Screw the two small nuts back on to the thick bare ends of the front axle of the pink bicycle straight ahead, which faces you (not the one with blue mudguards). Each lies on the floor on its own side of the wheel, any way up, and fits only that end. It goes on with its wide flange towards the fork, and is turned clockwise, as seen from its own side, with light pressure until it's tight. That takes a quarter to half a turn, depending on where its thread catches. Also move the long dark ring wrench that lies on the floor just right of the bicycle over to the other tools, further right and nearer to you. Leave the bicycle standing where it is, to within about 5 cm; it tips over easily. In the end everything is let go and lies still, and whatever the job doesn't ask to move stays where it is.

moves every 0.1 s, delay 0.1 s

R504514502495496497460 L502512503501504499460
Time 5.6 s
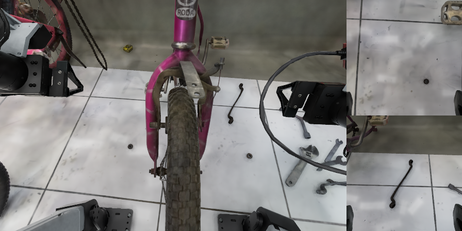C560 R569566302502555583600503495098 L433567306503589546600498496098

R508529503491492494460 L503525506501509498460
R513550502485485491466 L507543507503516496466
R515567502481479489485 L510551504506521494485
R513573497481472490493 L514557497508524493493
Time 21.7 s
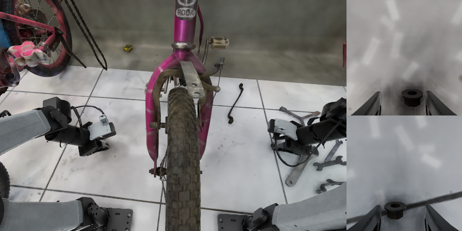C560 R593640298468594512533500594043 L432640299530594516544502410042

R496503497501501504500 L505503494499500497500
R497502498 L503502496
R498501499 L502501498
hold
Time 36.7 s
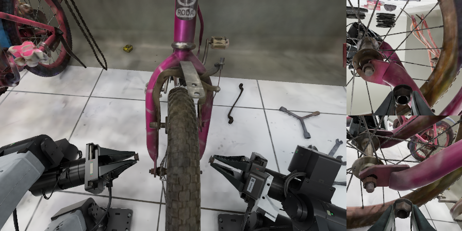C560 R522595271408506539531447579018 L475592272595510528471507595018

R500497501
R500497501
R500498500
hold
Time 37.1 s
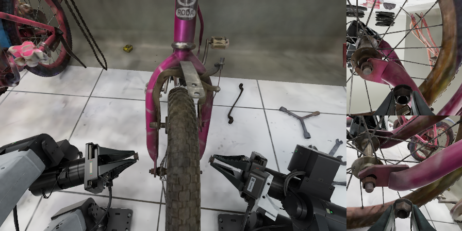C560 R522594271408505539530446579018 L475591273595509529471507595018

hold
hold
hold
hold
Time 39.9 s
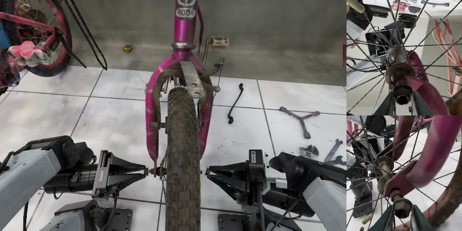C560 R519596265405506530530525592018 L481595265599509510489514598018

R497503500479496505500
R497502499479497505500
R497502500478497505500
R498503499484498504500
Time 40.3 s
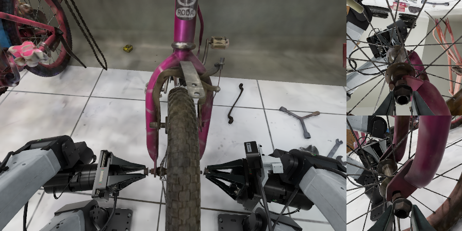C560 R518596265403506525525542587018 L481595265599509510489513599018

R499502499490499502500
R499502499495499501500
R499502499
R500502500
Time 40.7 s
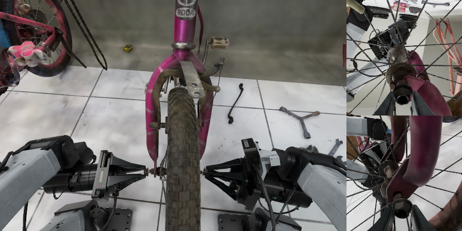C560 R518596265403506523522553582018 L481595264599509509490513599018

R500502500
hold
hold
hold
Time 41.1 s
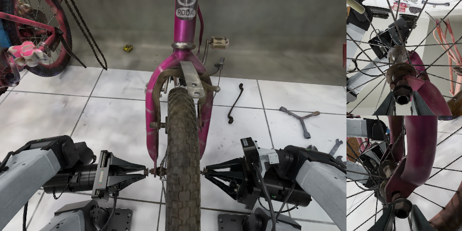C560 R518596265403506522521556580018 L481595264599509509490513599018

hold
R498501499499498500500 L502499501499503499500
R497501498497496500500 L504498502497505499500
R496501499496495500500 L505499503496507499500
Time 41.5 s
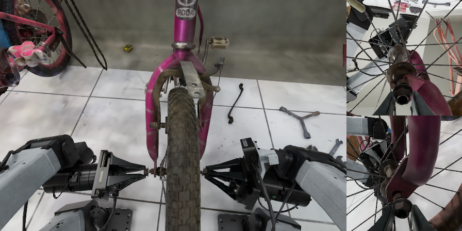C560 R518596265403506522521555581018 L481594264599509509490513599018

R496501500496495500500 L506500502496507499500
R496501500496495500500 L506502501495506499500
R496501500496495500500 L506502501496506499500
R496501501496495500500 L506501500494506499500
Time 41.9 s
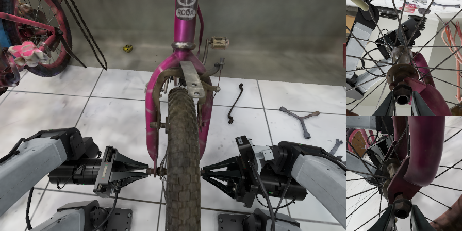C560 R516597264401506515515558580018 L483594265600509500499516599018

R495501501496495500500 L506501500494506499500
R495501500497495500500 L504500500496503499500
R496501500495495500500 L503500500497502499500
R496501500496496500500
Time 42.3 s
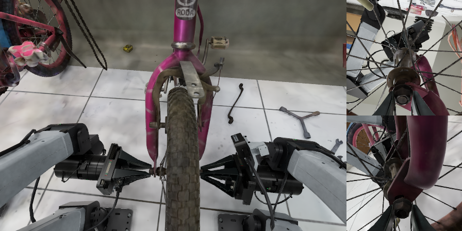C560 R515596264401506510512560579018 L484595265599509494504520598018

R497501499499497501500
R497500499
R497500499
R497500499
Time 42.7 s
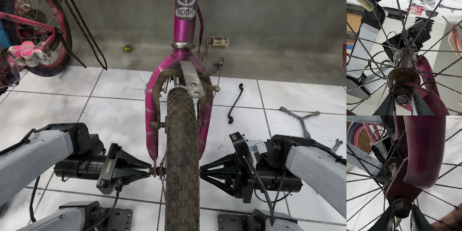C560 R515597265401506509511562577018 L484595265599509494504520598018

R498501499
R497500499
R498501499
R498500499
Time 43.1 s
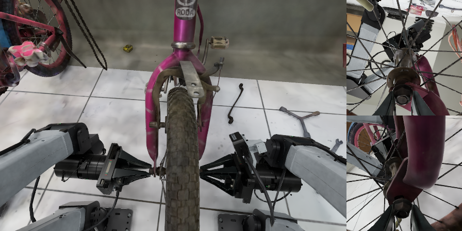C560 R515597265401506509510563577018 L484595265599509494504520598018

R498501499
R498501499
R498501499
R498501499
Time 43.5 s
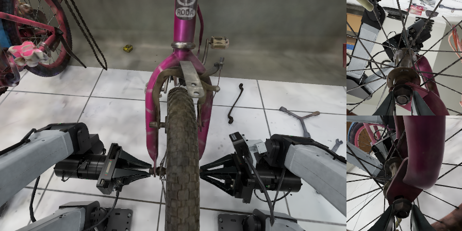C560 R515597265401506508510563577018 L484595265599509494504520598018

R498501499
R496500500500496500500 L501500499504499499500
R494499500500494500500 L500501500509499498500
R492498500501493500500 L498501499514498498500
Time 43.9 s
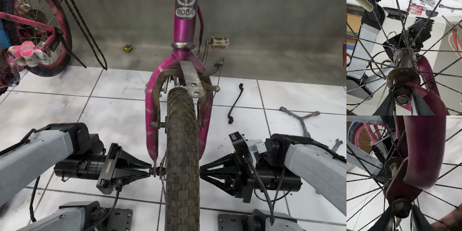C560 R515597265400507507510562578018 L484595265599509494504518598018

R491498500501493501500 L497502499516496498500
R492498499490496502500 L497502499521497498500
R494499499481498502500 L499501499525499497500
R495499499473500502500 L500501499528500497500
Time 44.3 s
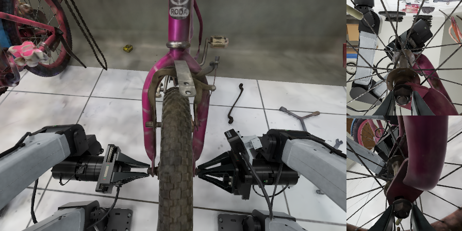C560 R513596265400508502507564576018 L483595265599510497503500600018

R496499499469500502500 L500501499529500497500
R496500499464501502500 L501501499532501497500
R496500499460501502500 L501500499537501497500
R497500499465502502500 L498500499534498498500
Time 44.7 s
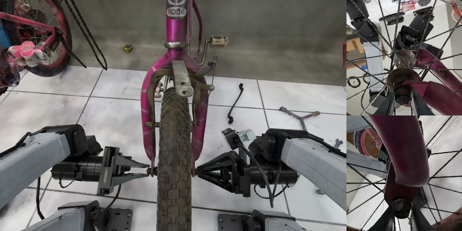C560 R513596265400508502507580560018 L483595265599510497505475597018

R497500499472502502500 L496500499530495499500
R497500499481501502500 L497500499521495499500
R498500498488501502500 L498500498512497499500
R499501498493501501500 L499500498506498499500
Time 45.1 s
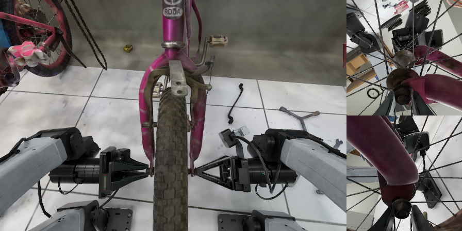C560 R513596265400508501508594534018 L483595265599510501505447585018

R499501499496500501500 L499500499504498499500
R499501498497500501500 L499500498501498498500
hold
hold
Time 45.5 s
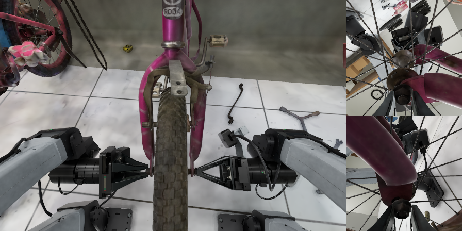C560 R513596265400508501507595531018 L483595265600510501505444582018

L499500498500497499500
L499500499499497499500
L500500498498497499500
L500500498498497499500
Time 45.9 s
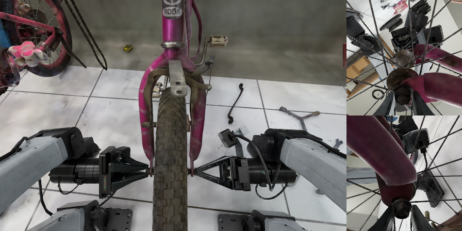C560 R513596265400507501507595531018 L483595265600510501505443582018

L499499498498497499500
L499500498498498498500
L500500498498498498500
L500500499499498498500
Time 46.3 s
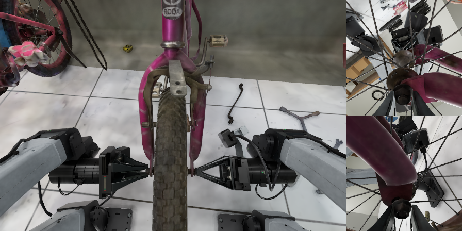C560 R513596265400507501507595531018 L483595265599510501505443582018

L500500498498498499500
L500500498498497499500
R498501499493499501500 L501500499497499498500
R496501499486498501500 L502500499495501498500
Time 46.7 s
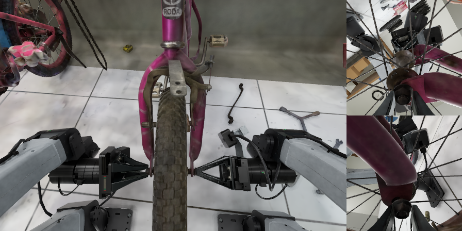C560 R513596265400507501507595530018 L483595265599510501505443582018

R496501499480498501500 L502500500496501498500
R496501499477498500500
R496501499475498499500
R496501499474497499500
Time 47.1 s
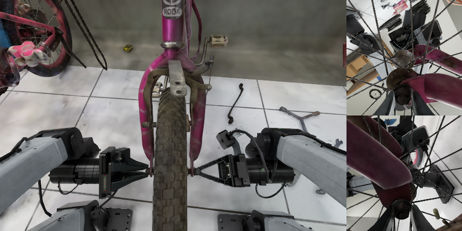C560 R512596265400506500506599510018 L483595265600510501504445584018

R496501498474497498500
R496501499476497498500
R497500498474498498500
R497500498473498498500
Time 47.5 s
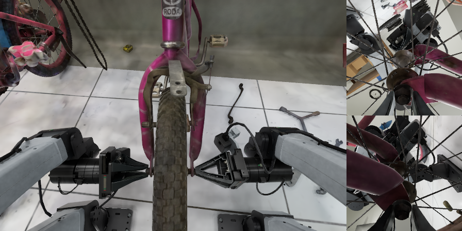C560 R512596265400506499506598483018 L483595265600510501504445584018

R497500498472499498500
R498501498471499498500
R498500498466499498500
R498500498463500498500
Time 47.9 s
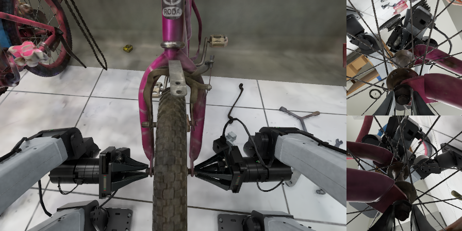C560 R511596265400506498506590457018 L483595265600510501504445584018

R501501498468502498500 L499500500501498499500
R503500498474504499500 L497500500503495499500
R503500498482503499500 L497500500503495499500
R503500497487503499500 L498500499502496499500
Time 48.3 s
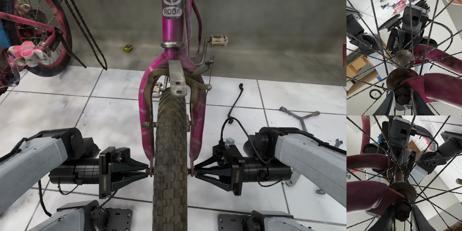C560 R511596265400507498507578438018 L483595265600509501504445583018

R502500497491502499500 L498500499501497500500
R502500497493502499500 L498500499501497500500
R502500497494502499500 L498500499
R502500497494501499500 L498500499
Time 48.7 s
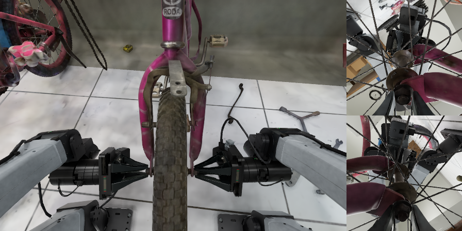C560 R511596265400507498506574433018 L483595265600509503503443582018

R502500497494501499500 L498500499
R502500497495501500500 L498500499
R502500497495501499500 L498500499
R502500497497501499500 L498500499
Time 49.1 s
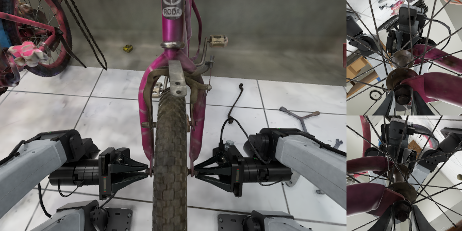C560 R511596264400506498506572431018 L483595265600509503503443582018

R502500497497501499500 L498500500
R502500497 L498500500
R501500498505500499500 L500500500498500500500
R500500498512499499500 L502500500497503500500
R501500499518499499500 L502500500497502500500
R502500500523499500500
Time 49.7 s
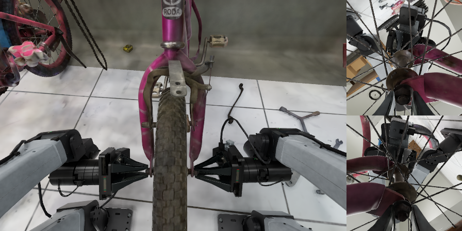C560 R511596264400507498506573432018 L483595265600509503503444583018

R502500500527499500500
R502500500529499500500
R502500500530500500500
R502500500529500500500
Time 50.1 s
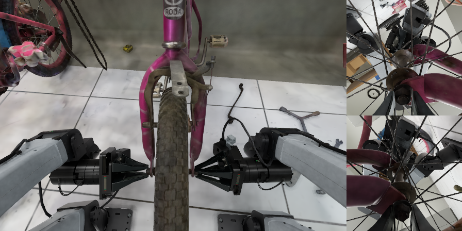C560 R512596264400506498506586449018 L483595265600509502503446584018

R503500499521501499500 L498500501502498500500
R503500499515501499500 L495500501504495500500
R503500499509502499500 L496500500504495500500
R502500499505501500500 L496500500503496500500
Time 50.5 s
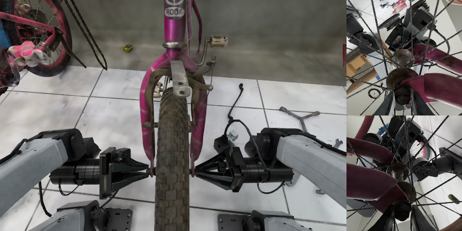C560 R512596265400507499507595469018 L483595265600509502503445583018

R502500498 L497500500502496500500
R502501498 L498500500501497499500
R502501499 L498500500500497499500
R501501499 L498500500500497499500
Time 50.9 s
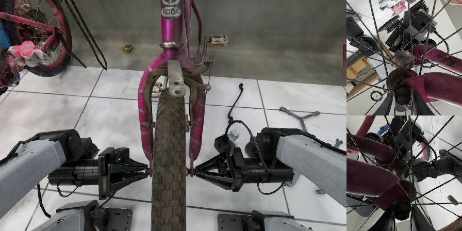C560 R512596265400506499506596473018 L482595265599510503503443582018

R501501499 L498500500499497499500
L498500500499497499500
L498500500499497499500
L498500500499497499500
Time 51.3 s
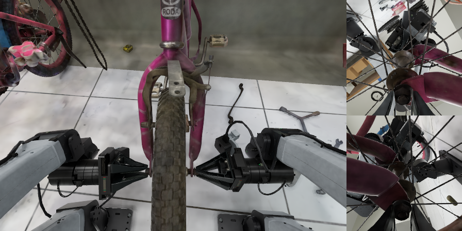C560 R512596265400506500506596473018 L482595265599510503504442581018

L498500500499497499500
L498500500499497499500
R497500499493497499500 L500500500497499499500
R494500499487495499500 L502500500495501498500
R494500500488495499500 L502500500495501498500
R495500501492496499500 L501500501496501499500
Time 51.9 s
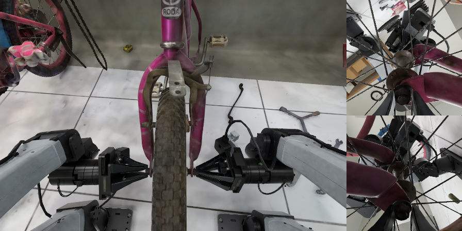C560 R512596265400506500506594466018 L483595265600509502503443582018

R496500500496496499500
R496499500493497499500
R496499500491497499500
R496499500488497499500
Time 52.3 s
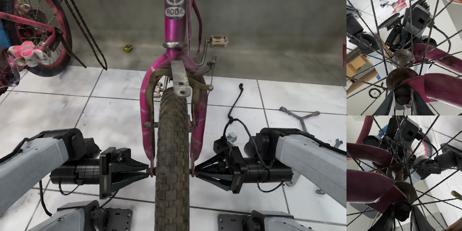C560 R512596265400506499506591459018 L483595265600508501504445583018

R496499500487497499500
R496499500482497499500
R496499500477498499500
R496500500464498498500 L497500500502496500500
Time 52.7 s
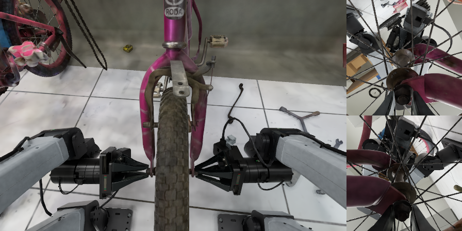C560 R512596265400507499506585448018 L483595265600509501504446584018

R496500500454499498500 L495500500504493500500
R499499500460501499500 L495500500504494500500
R503500500469503499500 L496500500502495500500
R503500499481502498500 L497500500501496500500
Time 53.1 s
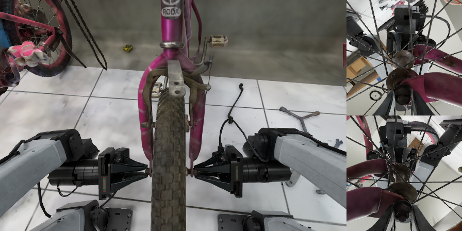C560 R511596264400506497506561421018 L482595265600509503503443582018

R502500499487501498500 L497500500500496499500
R502500499491501498500 L498500500500496499500
R502500499494501499500 L497500500500496500500
R502500499495501499500 L497500500500496500500
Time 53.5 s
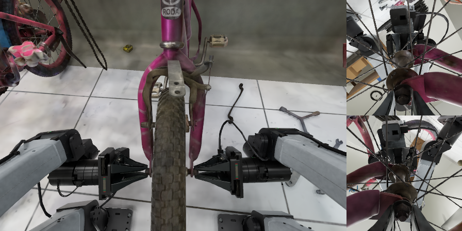C560 R511596264400506497506552415018 L482595265600509503503442582018

R502500499496501499500 L497500500500496500500
R502500499496501499500 L497500500500496500500
R502500499496501499500 L497500500500496500500
R503501499490502499500 L500499500504500499500
R504501499484503499500 L503499500508504499500
R504501499482504499500 L505499500509505499500
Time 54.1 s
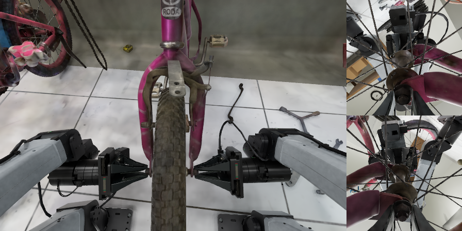C560 R511596264400506497505551414018 L482595265600509503503442581018

R505502499478505499500 L505498500515507500500
R506502499475506500500 L506498500518508500500
R504501499464506501500 L504499500528507500500
R502500499455504502500 L502499500536505499500
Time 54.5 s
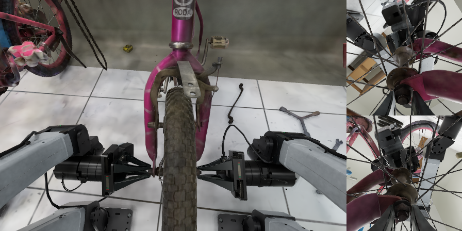C560 R513597264400507502500533406018 L484595265600508495509432573018

R500499500448503502500 L500499500542503499500
R500499500445504503500 L500500500545504498500
R500499500442504503500 L500499500548504498500
R500499500438504503500 L499499500550504498500
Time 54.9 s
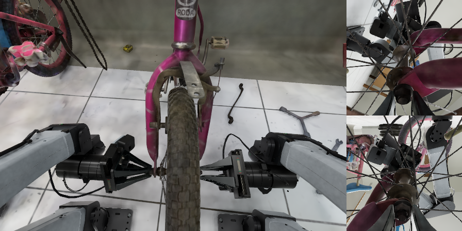C560 R514597264400507503497494400018 L485594265600508494510412547018

R500499500451503503500 L499499500539503499500
R500499500465503502500 L499500500530502499500
R500499501477502502500 L500500501521501500500
R500499501484502502500 L500500501516501500500
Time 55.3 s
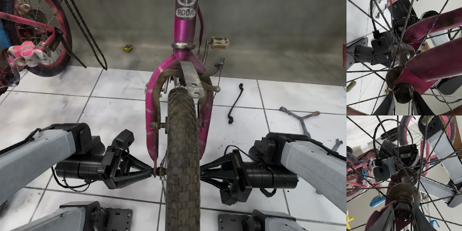C560 R514597264400507502495459409018 L485594265599508494509403522018

R500499501488501501500 L500499500513500500500
R500499501490501501500 L499499501511500500500
R500499501491501501500 L500499500509500500500
R500499501494501501500 L500500501507500500500
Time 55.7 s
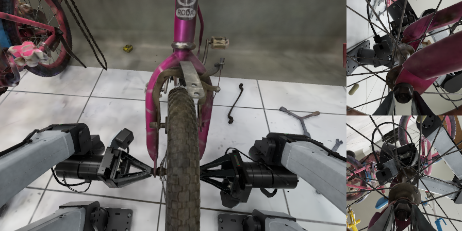C560 R514597264400507502495452412018 L485594265599508494509402515018

R500499501496501501500 L500499500503500500500
hold
hold
hold
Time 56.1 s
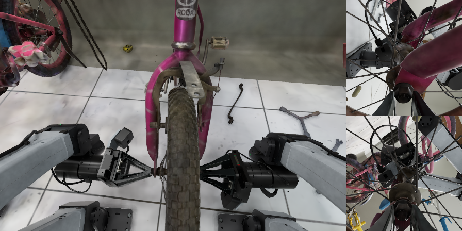C560 R514597264400507502494448415018 L485594265599509494509401509018

hold
R500499501501500501540 L499499501499500500518
R501499501501500501540 L498499501499500500518
R505501503509503499524 L498500501499498500511
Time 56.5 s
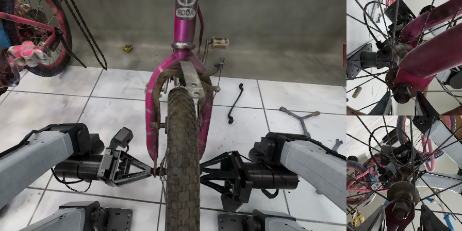C560 R514596264400506502495442419046 L485594265599509494509401507029

R508502505515506496500 L497503501498497500500
R517503514520501489500 L496502499498495500500
R524503523521495482500 L495502498497493500500
R533511536529481474500 L494503497498492500500
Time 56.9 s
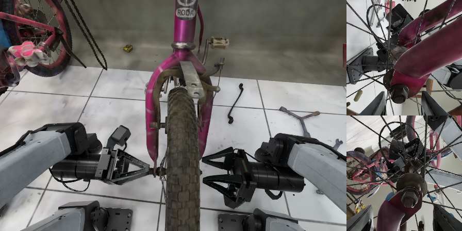C560 R517596267401509510487450414059 L484593266600509498509400500034

R537519541536469469500 L494504496495492500500
R540528544538460465500 L493504499495492500500
R543534544539457462500 L493504500495491500500
R546538548536456461500 L492503502496490500500
